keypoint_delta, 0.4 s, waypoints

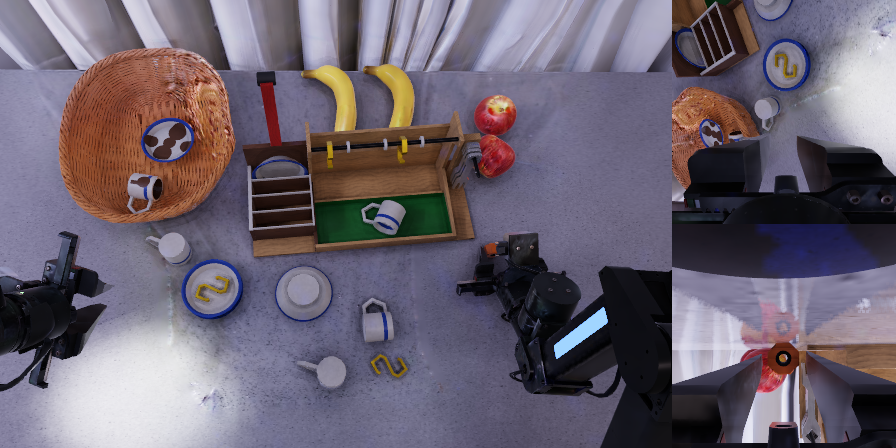R 281 787 293, -9 49 87, -99 -1 -10, 36. L -283 602 161, 20 89 42, -26 46 -85, 26. Camera 804, 1 92 40, 100 -1 0

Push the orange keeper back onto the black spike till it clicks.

R499503499507501499497501500 L500500500501498504499502496
